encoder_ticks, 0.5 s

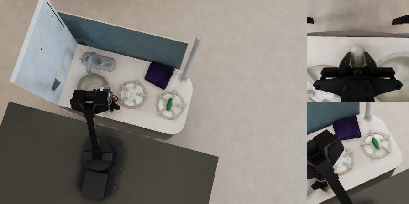R joints 9 30 46 3 22 9, 199 36 30, -17 0 -99, 5 100 -1, 23. Camera 39 -179 1296, 17 3 -98, 19 -98 1
2150,2395,2567,2076,2296,2154,23

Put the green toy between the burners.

2150,2410,2558,2090,2287,2134,42
